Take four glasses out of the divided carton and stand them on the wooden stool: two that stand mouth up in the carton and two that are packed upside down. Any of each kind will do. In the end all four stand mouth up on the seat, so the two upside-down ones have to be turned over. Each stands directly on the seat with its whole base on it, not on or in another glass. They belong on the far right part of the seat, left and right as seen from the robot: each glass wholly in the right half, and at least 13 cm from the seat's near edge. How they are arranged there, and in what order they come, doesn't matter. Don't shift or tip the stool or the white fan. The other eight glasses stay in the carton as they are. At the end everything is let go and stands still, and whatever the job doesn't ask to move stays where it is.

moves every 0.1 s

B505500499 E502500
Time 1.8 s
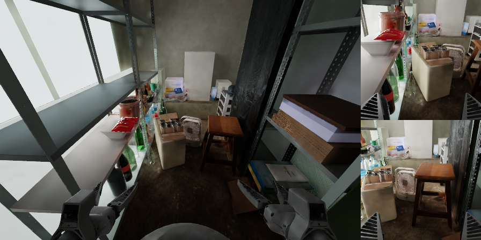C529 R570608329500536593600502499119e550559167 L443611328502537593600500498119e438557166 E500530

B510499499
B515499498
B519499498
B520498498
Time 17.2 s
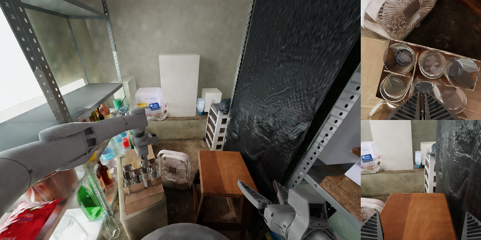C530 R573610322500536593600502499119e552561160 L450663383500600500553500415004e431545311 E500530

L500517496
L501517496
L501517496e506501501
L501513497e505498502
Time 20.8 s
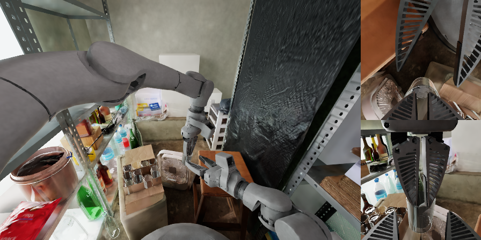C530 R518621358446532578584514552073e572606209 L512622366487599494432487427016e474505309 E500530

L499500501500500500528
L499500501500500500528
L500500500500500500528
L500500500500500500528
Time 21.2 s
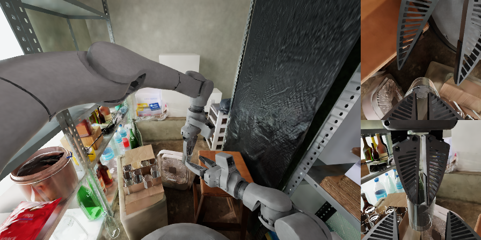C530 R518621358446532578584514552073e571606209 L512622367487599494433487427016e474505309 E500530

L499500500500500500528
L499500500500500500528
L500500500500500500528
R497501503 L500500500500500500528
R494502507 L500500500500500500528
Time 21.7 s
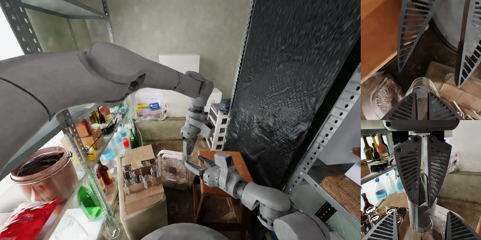C530 R516621359446532578584514553073e571606210 L512622367487599494433487427016e474505309 E500530

R490505514 L500500500500500500528
R487507519500499499500 L500500500500500500528e509496495
R487507522 L500500500500500500528e511495494
R488507522 L503495503502501500528
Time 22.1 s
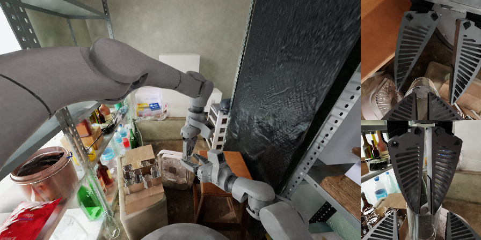C530 R511624365445533577583514554073e570608217 L512622366487599494432487428016e476505308 E500530

R491505517 L501498501501500500528
R495501512 L498500501500499500528
R498499507 L498500501500499500528
R500499504 L500500499500500500528e509498495
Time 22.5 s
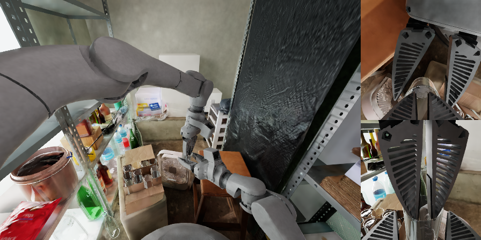C530 R509626369445533577583514554073e568609221 L511622367487599494433487427016e476504308 E500530

R500499502501501500470 L501500499500500500528e510497495
R500499502501501500470 L502497501500501500528
R499499501500500501487 L500499501500500500528
R499501499500500500487 L500501500500500500528
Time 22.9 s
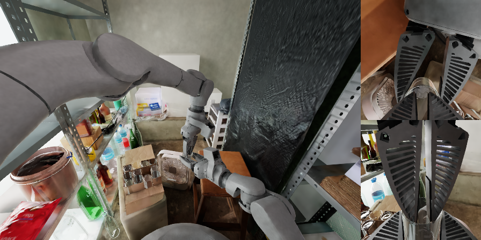C530 R509625370446532578584513553056e568609221 L512622367487599494432487428016e478503307 E500530

R499501499500500500487
hold
R500503500 L501493501
R501506500 L502487501
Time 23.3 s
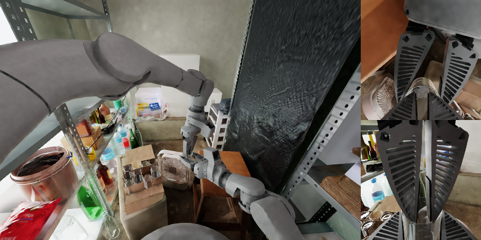C530 R509624370446531578584513553056e567609221 L511621367487599495432487427017e478503306 E500530

R510510501499505499490 L499472501
R519516502498509498490 L497460500
R540525505496516496490 L472469498
R500500500500500500490 L500500500500500500496 B500500500
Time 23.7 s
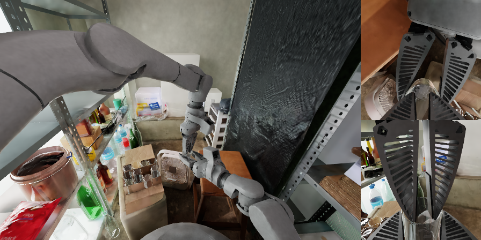C531 R508623370447529580585514551056e565608219 L511618367488599495432488428020e477500306 E500530

R500500500500500500490 L500500500500500500500
R494496498 L505498500
R494495499 L505498499
R495497499 L505500499e502502500
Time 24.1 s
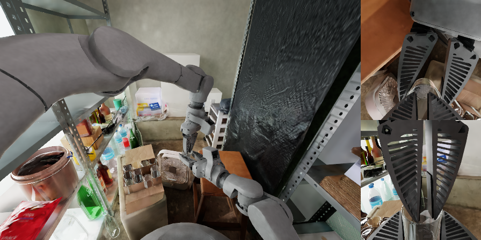C530 R508622371448529580585514550056e565608219 L512618368488599495432488428015e478501306 E500530

R495498498 L505502498
R495498498 L505502498
R494498498 L504502498499500499492
R494498498 L504502498499500499492
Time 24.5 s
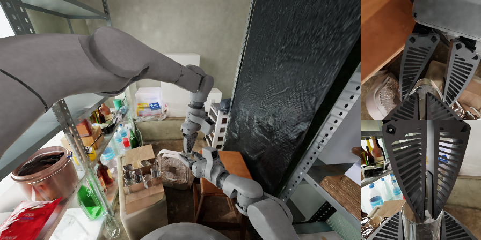C530 R508622370448529580585514550056e565608219 L512618368488599495432488428007e478501306 E500530

R496498498 L504502498
R498498499 L503502498
R498498499 L502502498
R498498499 L502502498
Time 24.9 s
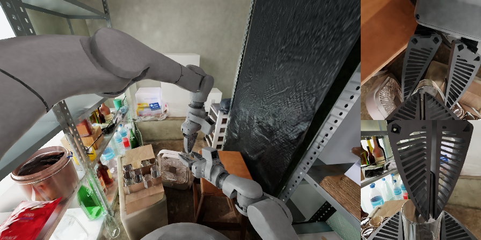C530 R507622370448529580585514551056e565608219 L512618368488599495432488428004e478502306 E500530

R498498500 L502502498
R498498500 L502502498
R498498500 L502502498
R498498500 L502501498
R498498500 L502501498
R498498500 L502501499
R498497500 L502501499
R498497500 L502501499
R498498500 L502501499
R498498500 L502502499
R498498500 L502502499
R498498500 L502501499
R498498500 L502501499
R498498500 L498499498
R498498500 L494496498
R499498500 L496490499
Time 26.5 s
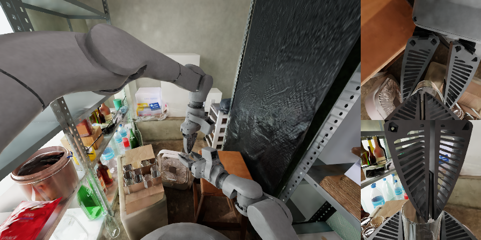C530 R507622370447529580585515551056e565608219 L512617367489599494431488428004e477500306 E500530

L499486501
R501503501 L496473501
R502507501 L492462503
R511511502499505499490 L467475502e480471494
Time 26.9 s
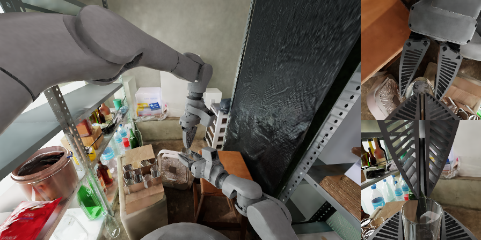C530 R507623370448528580585515550056e564608218 L510607366489599493431488428004e474495304 E500530

R520512504499509498490 L444491502
R536510508499515498490 L434510500501494500500
R550509511499520497490 L437521500502488499500
R561511512498525497490 L444535499503482499500
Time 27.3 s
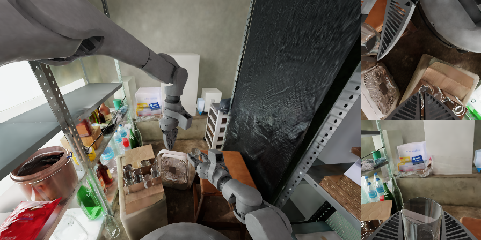C530 R523626374469531590595512529056e559607214 L487613366491599495439491421004e459487305 E500530

R565511513498527497490 L450543499503479499500
R564511513498526497490 L453548498502477499500
R563512513498526497490 L454551496501477499500
R564511513498527497490 L453552495501477499500
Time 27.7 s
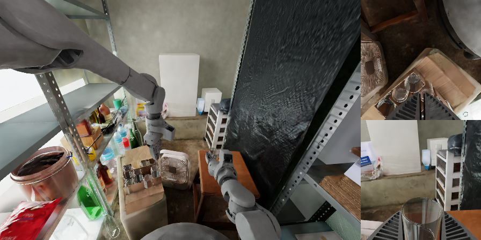C530 R551630379506534594599507491056e547605214 L469632367495600497466496406004e448492307 E500530

R563508514499527497490 L453552494501477498500
R563508516499526497490 L453553494501477498500e464530508
R564508517499526497490e488502540 L453553494501477499500
R559509526499521497490e500505549 L457549492501480499500
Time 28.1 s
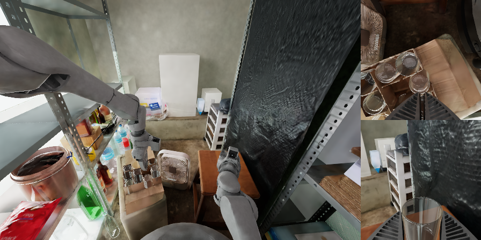C530 R576635385540535585590502456056e539604227 L453651366499600500496500400004e437502310 E500530

R556510535500516497490 L461543493501482499500
R543509539500509498490 L472530495500487499500
R529509540500504500490 L479520495499492500500
R519505530e520503531 L488510497499496501500
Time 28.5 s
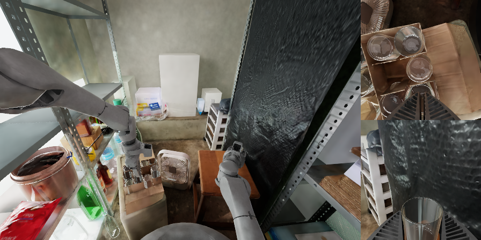C530 R591640398550535579584501446056e541604245 L444661365501600501511501401004e431509311 E500530

R513502520e521504519 L493505497
R511499509 L495502498e495503500
R506499503 L496502499e495503500
R503501500 L494503496
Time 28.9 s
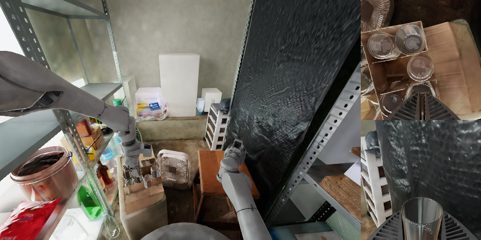C530 R594640402550534579584501446056e545605249 L444661365501600501512501401004e430510311 E500530

R503501500 L495503497
R503501500 L498501499
R502501500 L498501499
R502501499
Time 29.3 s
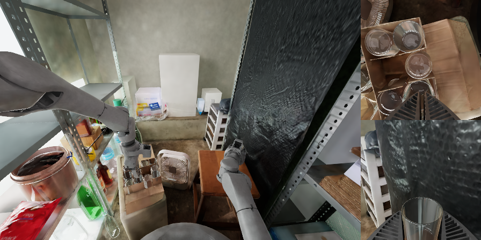C530 R594640402551534579584501446056e545605249 L443662365500600500512500401004e430510311 E500530

R501501500
hold
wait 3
R501502500 L500503501
R501504500 L499506502
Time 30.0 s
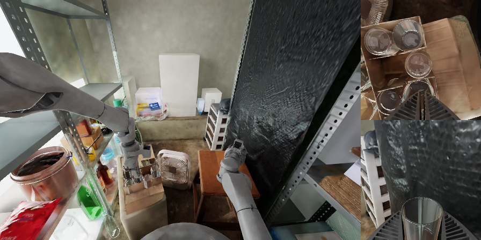C530 R594640402551534579584501446056e545605249 L443662365500600500512500401004e430511311 E500530

R500506501 L498512503
R500508501 L500516504
R500509501e508503500 L501517502
R500509501e509503500 L501516501
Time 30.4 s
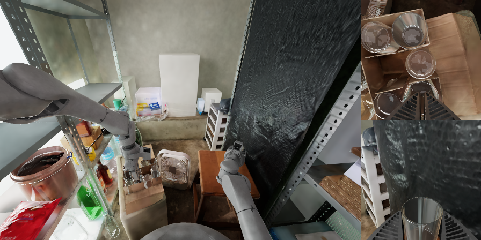C530 R595643402551535579584501445056e547606249 L442668365500600500513500401004e431516312 E500530

R500505501500499498490 L501512501
R499503501 L502508502
R498502501 L502504502
R498501501 L502502502
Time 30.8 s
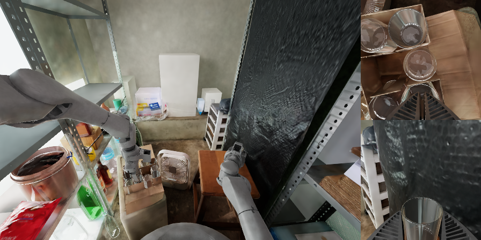C530 R595645402551534579584500445056e548606249 L442671365500600500512500401004e432518313 E500530

R498501501500500500514 L502502502501500499540
R498501501500500500506 L502502502500500499540
R498501501 L502501501500500500530
L502501501500501500530
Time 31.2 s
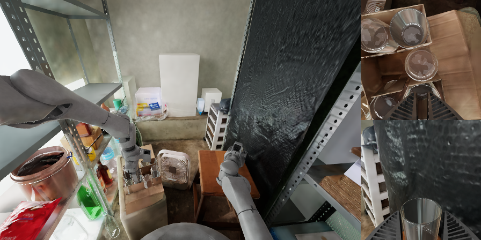C530 R595645402551534579584500445062e548606249 L442671366500600500513500401015e432518313 E500530

R496499495 L502494501500501500529
R493496490 L502488501500500499529
R485494476 L501475502501500499529
R478492466 L499467502501500500528
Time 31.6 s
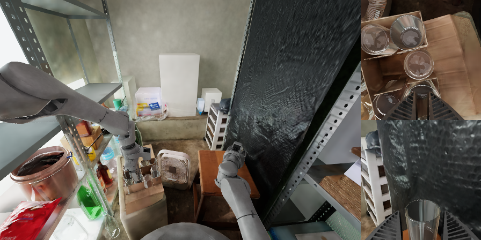C530 R591640397551533579584500446062e547606243 L442665365501600500512500401016e430513312 E500530

R465491460499493501511 L499460503500500500528
R456489457499487502511 L500456504500499500528e487473489
R450491460499479502507 L499455505501499500528e486473487
R444493465499473503500 L497456503501499500528
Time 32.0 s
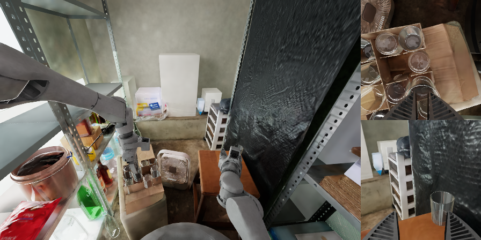C531 R572633384531533589594504466071e551607223 L443649365501600499512499401016e427503308 E500530

R443493466499471503500 L507451503500503501528
R443492467499472503500 L517445505500506501528
R444492468499472502500 L539458506500514502528
R443491468499471502500 L556474506499521503528e529491506
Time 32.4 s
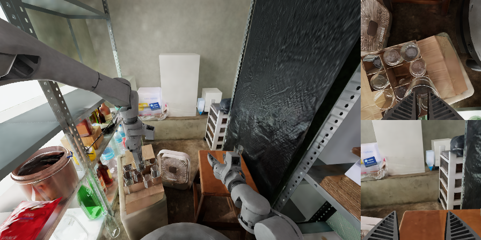C531 R547627372491533594599509506071e567606209 L453632366499600499498499400016e431493305 E500530

R443491468499471502500 L567485502498524503528e536501511
R444490469499472502500 L565492499497523503528
R451492473499475502500 L565492499496524503528
R458493476500478502500 L567491501497524503528
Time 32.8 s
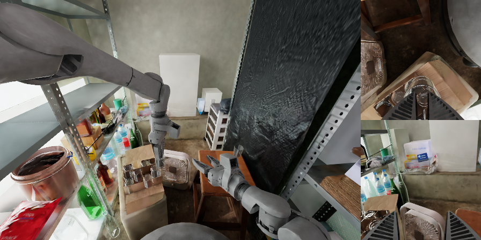C531 R525622361456532584590513543071e581603207 L480627366494600496466494406016e448494308 E500530

R471495484500485501500 L567492501497524502528
R483496492500491500500 L568492500497524502528
R493499497500496500500 L560493500497521503528
L554494499498519502528
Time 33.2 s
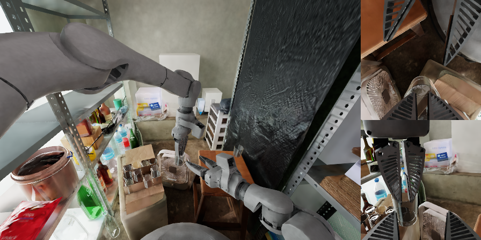C531 R518621358446531578584513553071e586603210 L504623367489599495440489421016e467500309 E500530

L538497499499513501528
L525499499499509501528
L511500500499504501528
L505500499500502500528
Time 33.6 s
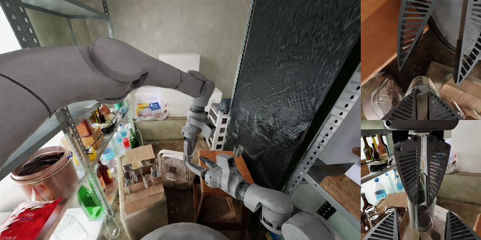C531 R518621358446531578584513553071e586603210 L513622366487599495432487428016e476504308 E500530

L501500500500500500528
L500499501500500500528e505499498
L500499502500500500528
L502497502501501500528
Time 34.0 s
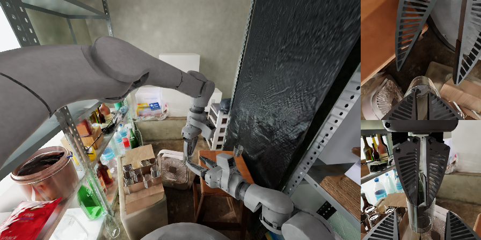C531 R518621358446531578584513553071e586603210 L513622366487599495432487428016e477504308 E500530

L501499501500500500528
L499500501500500500528
L499501500500500500528
L500501499500500500528
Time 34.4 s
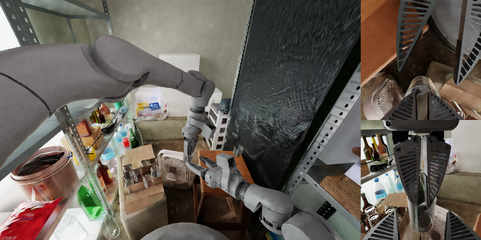C531 R518621358446531578584513553071e586603210 L513622366487599495431487428016e477504307 E500530

L500500500500500500528
L500500500500500500528
L500500500500500500528
L501500500500500500528
L500500500500500500528
L500500500500500500528
L500500500500500500528
L500501500500500500528
L500501500500500500528
R497501503 L500501500500500500528
R495502507 L500500500500500500528
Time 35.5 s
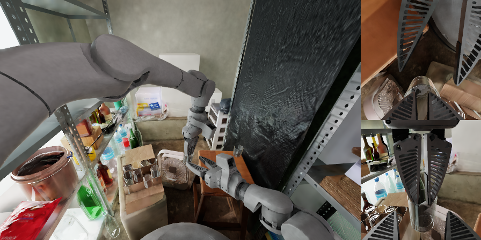C531 R518621358446531578584514553071e585603211 L513622366487599495431488428016e477504307 E500530

R491504515 L500500500500500500528
R488506520 L500500500500500500528
R487506522 L500500501500500500528
R488506523 L500500501500499500528e508499497
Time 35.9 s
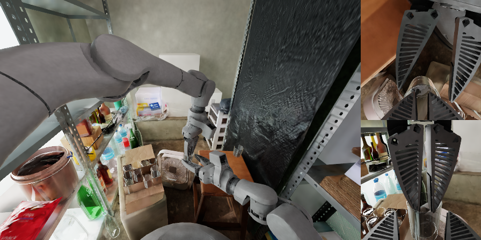C531 R513624365445531578584514553071e582606217 L513622366487599495432487428016e477503307 E500530

R492504518 L500500500500500500528e509499496
R495502513 L502498502500501500528
R497501507 L500500500500500500528
R499500503 L499502500500500500528
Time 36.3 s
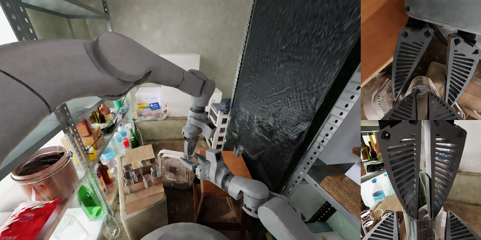C531 R511625368446531578584514553071e581607221 L513622366487599495431488428016e479503306 E500530

R499500502500500500471 L499501500500500500512
R499500502500500500471 L500500500500499500512
R499500502500500499487 L501500500500500500512
R499500501500500499489 L501500500499500500512
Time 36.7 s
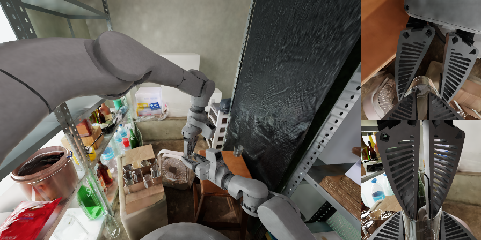C531 R511625369446531578584514553054e581607222 L513622367487599495432487428016e479503306 E500530

R499500501500500500489 L501500499499500500493
R499502500500500500489 L501502498500500500493
L500502498500500500494
L498500502
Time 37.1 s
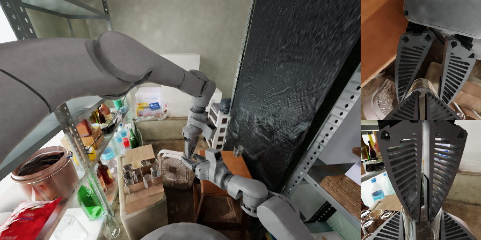C531 R511626369446532578584514553054e580607222 L513622366487599495432487428009e479503306 E500530

L498500502
R500500500 L500500500
L500500500
hold
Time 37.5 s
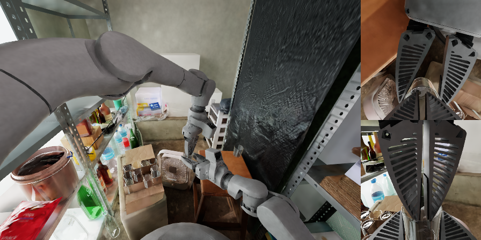C531 R511625369446531578584513553054e580607222 L513621366487599495432487428009e479503306 E500530

hold
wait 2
R500504500 L501495500
R501507500500501500490 L502488501
R509508502499506499490 L499473503
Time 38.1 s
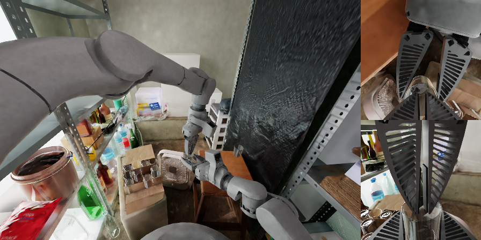C531 R511627369447531579585513551054e579607220 L513618366487599494432487428009e479502306 E500530

R517508504499510499490 L496462505
R531507507499518498490 L471473508501500499540
R543507510499524497490 L448489511501500499540
R550506510499529497490 L438505510501497499526
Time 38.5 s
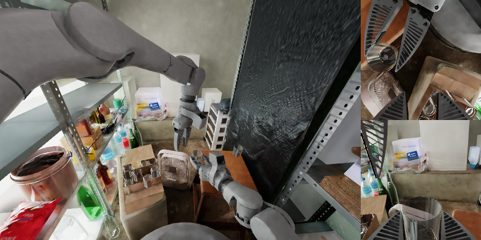C531 R526630373473534590596509525054e570607215 L500612369487599495432487428047e470495306 E500530

R555508511498532497490 L440515510502495499507
R556508512499533498490 L444526508502493498500
R557508513499533498490 L448534507502491497500
R557505515499533498490 L450538507502490496500
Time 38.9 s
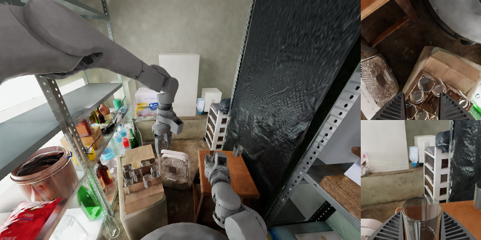C531 R551634377519536591598504478054e552606216 L478623372491600497439492421051e456494308 E500530

R556504517500533497490 L450541505501490497500
R550507527500526498490 L450542505501490497500
R546509537500519499490 L451543505502490497500
R539507540501511499490 L451543504502490497500
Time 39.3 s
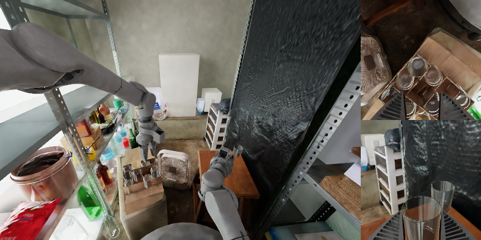C531 R572639387549535580585500447054e540605233 L458639376495600499451496413051e444502311 E500530

R527505540501504500490 L452543503501490496500
R517504529 L457538504501491497500
R511500520 L461534503501492498500
R505500510 L474523502501495498500e482521501
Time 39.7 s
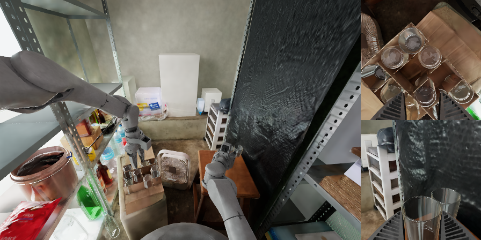C531 R578641396551535579584500446054e541605243 L442653378499600500461500408051e436511313 E500530

R503499505 L482516500500497499500e485515500
R502499502 L492508499
R502499501 L496504498
R502499501
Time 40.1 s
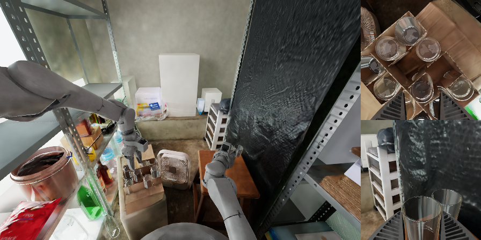C531 R578641397551535579584500446054e541604244 L439656377500600500463500407051e433515313 E500530

R502499501
R502499501
hold
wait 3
R500502500 L500503501
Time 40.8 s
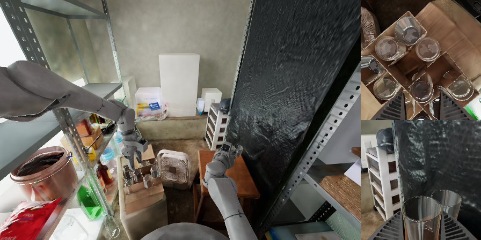C531 R579641397551535579584500446054e541605244 L439656377500600500463500407051e433515313 E500530

R499503500 L500507501500499500500
R499506499 L500515500500497500500
R499508499 L500521500500496500500
R499509499 L500522499500496500500
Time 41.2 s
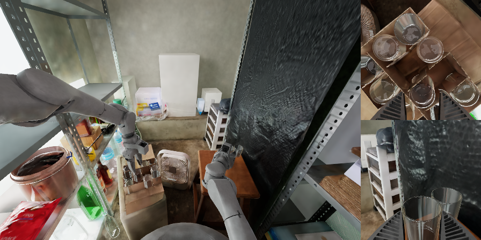C531 R578642397551535579584500446054e541605244 L439661378500600500465500406051e434519314 E500530

R499509499 L500521499500497500500
R499507499 L500519500
R499505499 L499517500
R500503499 L500513499
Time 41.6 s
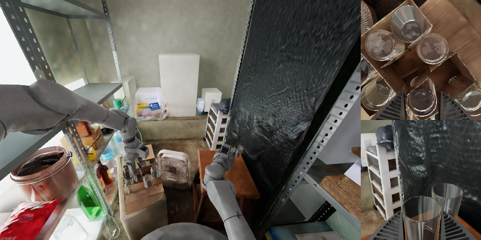C531 R578644397551535579584500446054e541605244 L438668377500600500467500406051e435524314 E500530

R500503499 L501509499
R500503499500500500514 L502505500
R499504499500500500506 L501502501
R499504499 L501501501500500500482
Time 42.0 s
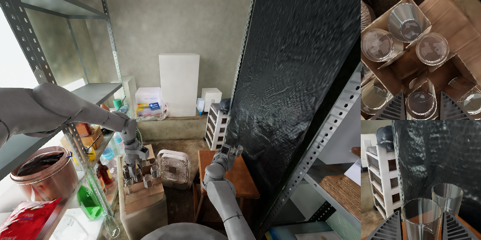C531 R578644397551534579584501445061e541605244 L439670377500600500467500406047e436526314 E500530

R500503499 L501502501500500500482
R500502499 L501502500500500500490
R500503499 L501502500500500500490
R496500494 L501495499500499500491
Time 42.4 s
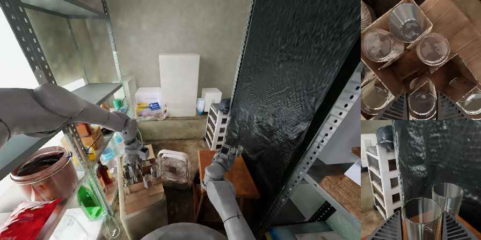C530 R578644397551534579584501446060e541605243 L439670377500600500467500406043e436525314 E500530

R493498488 L502488499
R484492475 L501474500
R478488464 L500465502e485472494
R476485463504497511513 L499458504e483469492
